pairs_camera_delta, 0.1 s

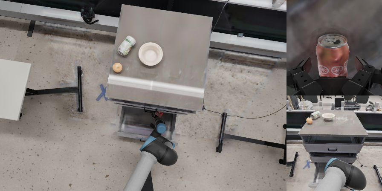R 137 204 1785, -4 -24 97, -76 -62 -18, 85. Camera 1137, 0 -14 -99

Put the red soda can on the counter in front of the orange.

position x=+1 y=-2 z=+8 rotation rx=-0.1 ry=+0.1 rz=+0.1
